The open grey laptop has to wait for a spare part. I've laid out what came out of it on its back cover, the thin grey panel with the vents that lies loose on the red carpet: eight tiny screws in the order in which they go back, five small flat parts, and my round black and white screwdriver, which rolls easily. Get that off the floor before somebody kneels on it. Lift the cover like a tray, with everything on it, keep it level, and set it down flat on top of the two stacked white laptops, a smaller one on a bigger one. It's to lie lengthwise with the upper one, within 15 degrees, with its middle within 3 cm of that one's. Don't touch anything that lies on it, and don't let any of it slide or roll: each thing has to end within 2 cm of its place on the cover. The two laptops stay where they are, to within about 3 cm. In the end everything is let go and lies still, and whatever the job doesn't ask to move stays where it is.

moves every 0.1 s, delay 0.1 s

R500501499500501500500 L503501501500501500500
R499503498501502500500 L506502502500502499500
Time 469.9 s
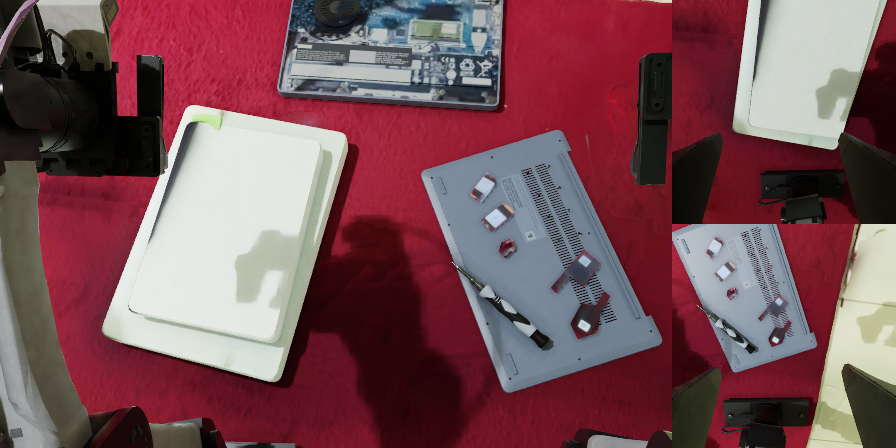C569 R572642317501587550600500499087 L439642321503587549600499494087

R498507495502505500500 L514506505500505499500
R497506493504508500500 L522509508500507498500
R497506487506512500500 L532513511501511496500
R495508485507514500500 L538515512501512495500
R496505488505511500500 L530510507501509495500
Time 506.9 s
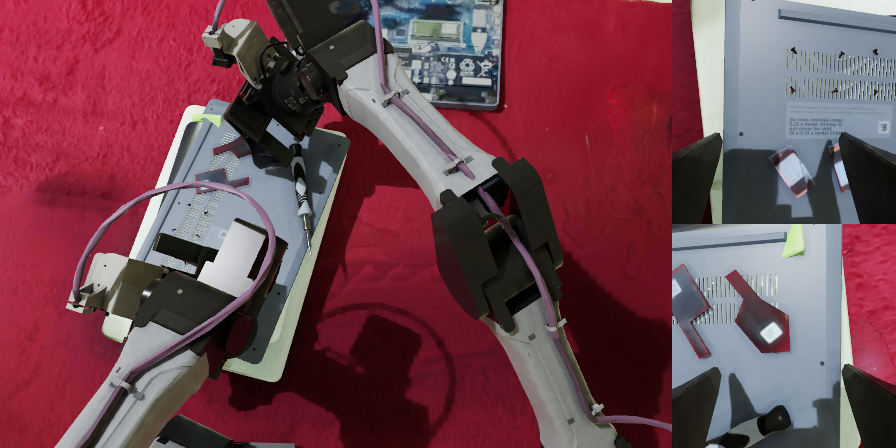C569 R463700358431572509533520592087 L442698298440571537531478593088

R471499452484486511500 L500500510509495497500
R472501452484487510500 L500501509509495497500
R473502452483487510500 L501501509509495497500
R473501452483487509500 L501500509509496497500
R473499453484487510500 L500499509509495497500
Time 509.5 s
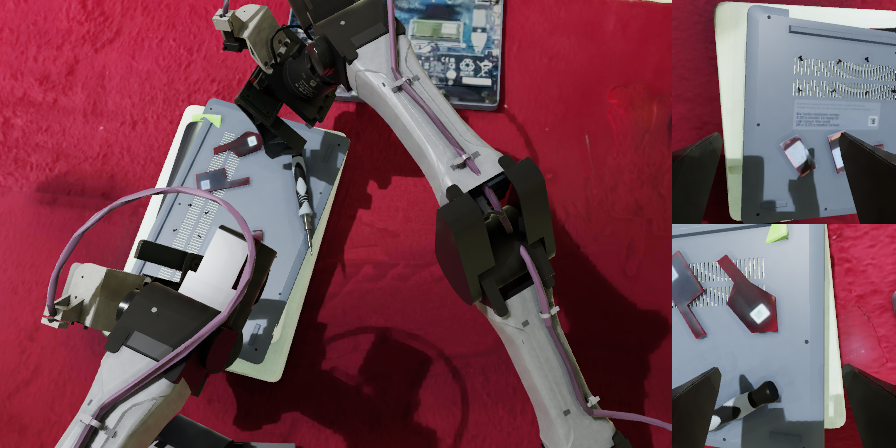C569 R468696360433574507534523591087 L441689294441572538529475592088

R514449498505497509500 L496482500503498501500
R517456496503497508500 L497481502504499501500
R517464495502497507500 L497484501504499501500
R513471495501496506500 L496488500503499502500
R513470494502496506500 L497487500502499502500
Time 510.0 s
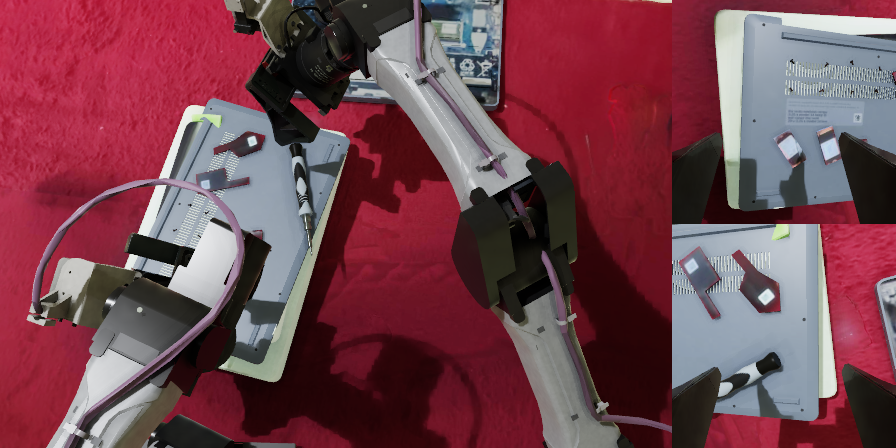C569 R473688359432573507534522591087 L441683294442572538529474592088

R514465495503497507500 L497485501502499502500
R511464497504497508500 L497487502503499501500
R507465498504497508500 L497493502503499502500
R504471498503497508500 L496496500502498502500
R502476497502497507500 L496497500502498502500
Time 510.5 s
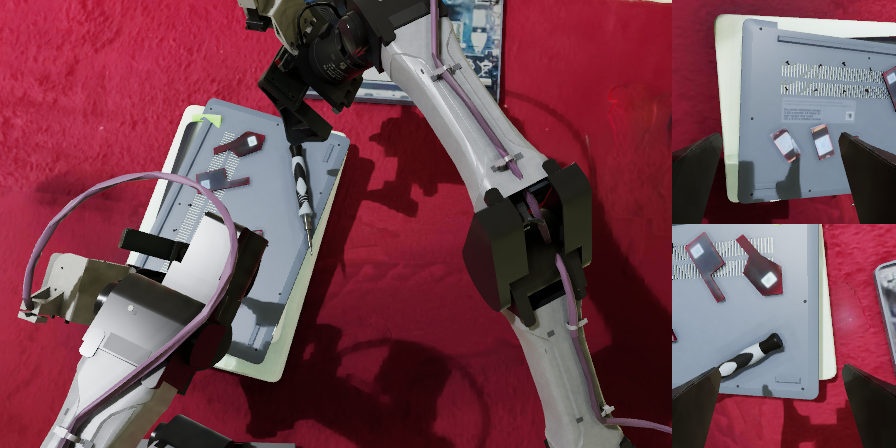C569 R476685358432573507533522592087 L441680294442572538529474592088

R502476498502497507500 L496496500503499502500
R502475499503497507500 L496496500503499502500
R502475499503497507500 L496496500503499502500
R502475499503497507500 L496496500503499502500
R502475499503497507500 L496496500503499502500
R502475499503498507500 L496497500503499502500
R502475499502498507500 L496497500503499502500
R501474499502498507500 L496497500503499502500
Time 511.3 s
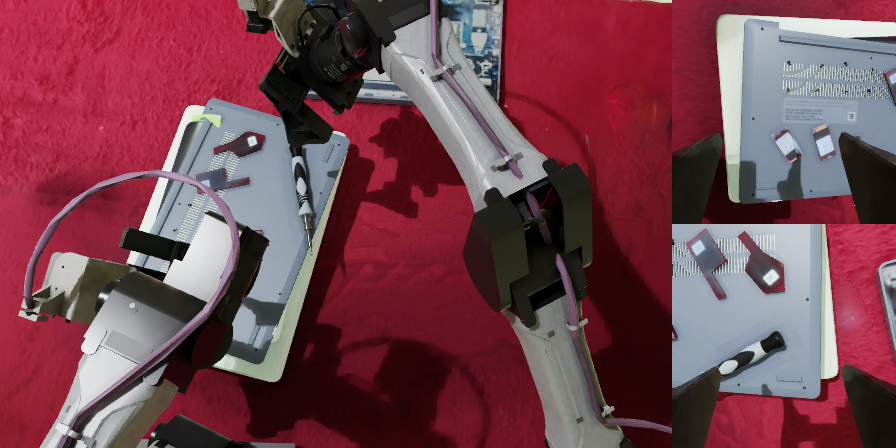C569 R477686358432573507533522592087 L441680294441572538529475592088

R501473500503498507500 L496497499502499502500
R501473500503498508500 L496497499502499502500
R501473501503498508500 L496497500503499502500
R501473500503498508500 L496497500503499502500
R501473501503498508500 L496497500502499502500
R501473501503498507500 L496497500502499502500
R501473501503498507500 L496497499502499502500
R500473501504498508500 L496496499503499502500
R500473502504498508500 L496496500503499502500
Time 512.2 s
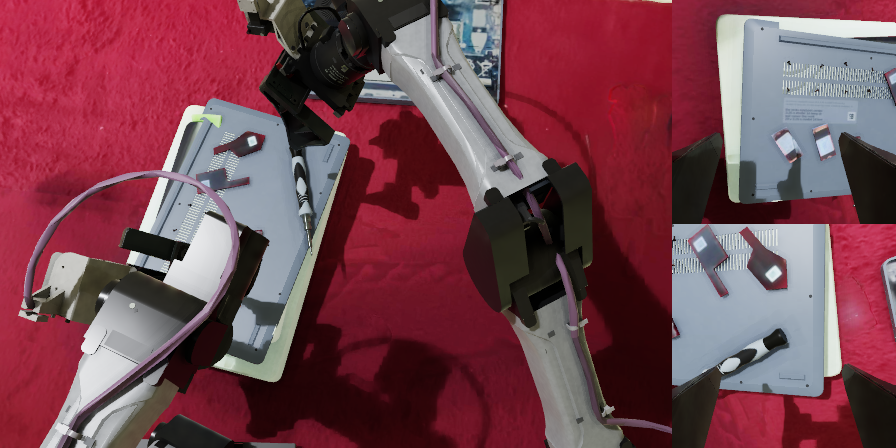C569 R477686357432574506533523592087 L441680294441572538529475592088

R500473501504498508500 L496497500503499502500
R501473501503498507500 L496497500503499502500
R501473500503498507500 L496497500503498502500
R501473501503498508500 L496497499502498502500
R500472502504498508500 L496497500503499502500
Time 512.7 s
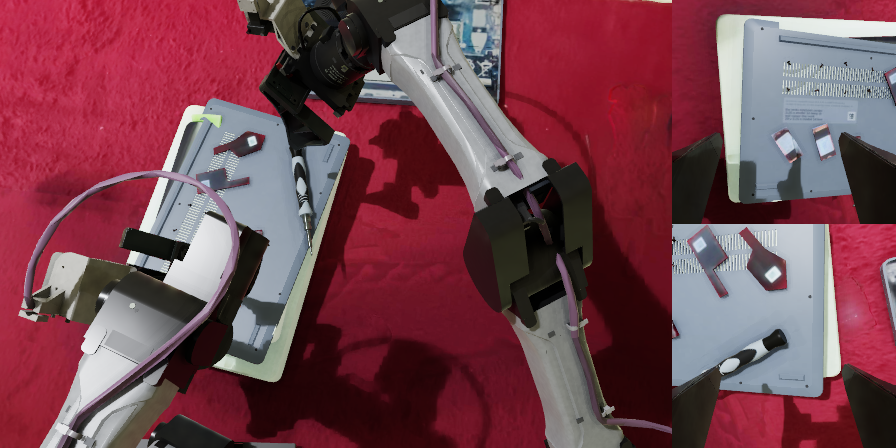C569 R477686357432573506533523592087 L441680294441572538529474592088

R500473502504498508500 L496496500503499502500
R500473501504498508500 L496496500503499502500
R500473501504498508500 L496497500503499502500
R501473500503498507500 L496496500503499502500
R501473501503498507500 L496497500502499502500
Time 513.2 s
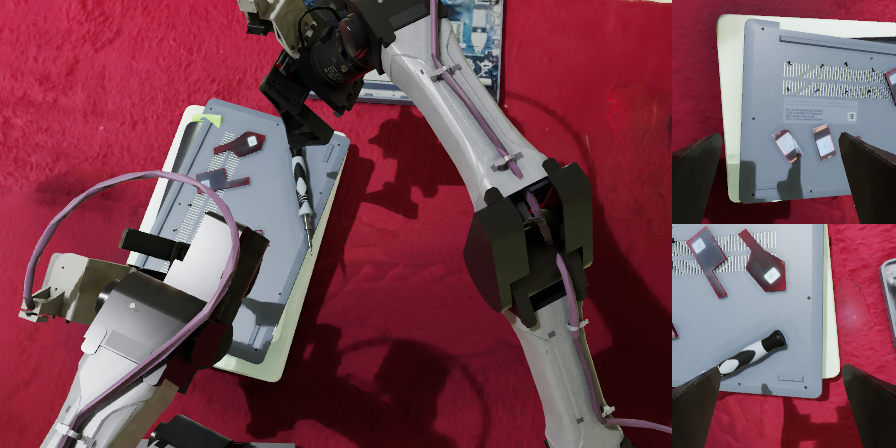C569 R477686358432573506533523592087 L441680294441572538528474592088

R501472501503498508500 L496497500502499502500
R500472502504498508500 L496496500503499502500
R500472502504498508500 L496496500503499502500
R500472502504498508500 L496496500503499502500
R500472502504498508500 L496496500503499502500
R500472502504498508500 L496496500503499502500
R500472501504498508500 L496496500503499502500
R500472502504498508500 L496497500502499502500
R501475501503498507500 L497498500
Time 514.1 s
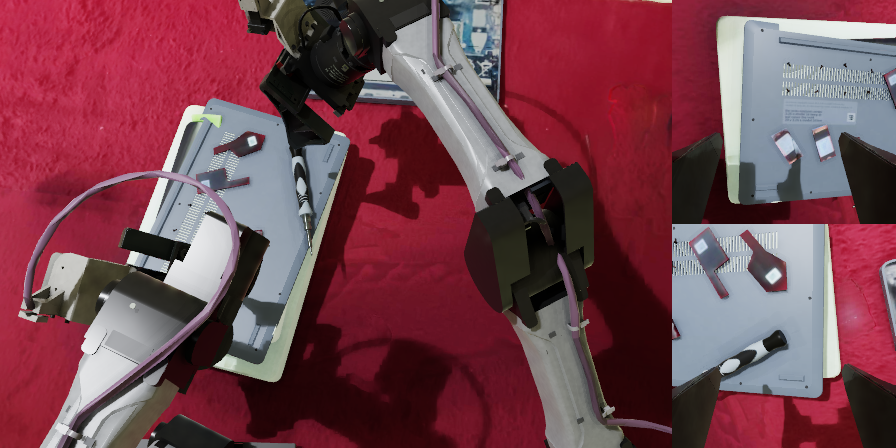C569 R477685358431572506532523592087 L441680294441571538529474592088

R500479500503498506500 L498499500
R500480501503498505500
R500481501503498505500
R500480501503498505500
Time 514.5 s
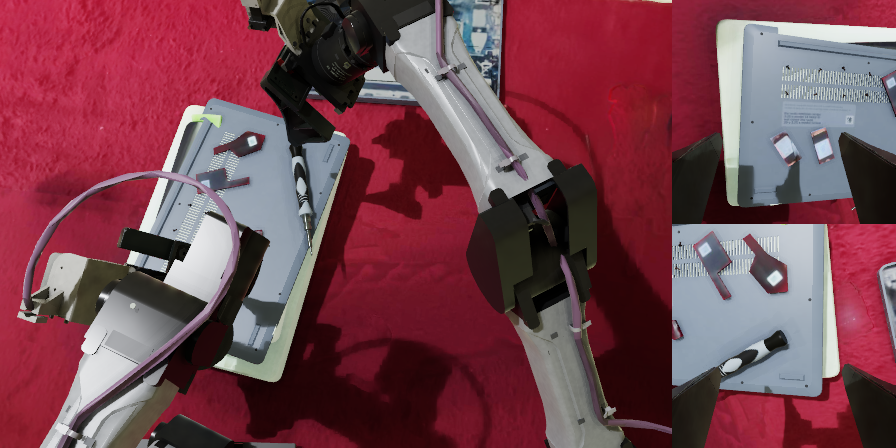C569 R477684358431572506532523592087 L440680294440570538528474592088

done
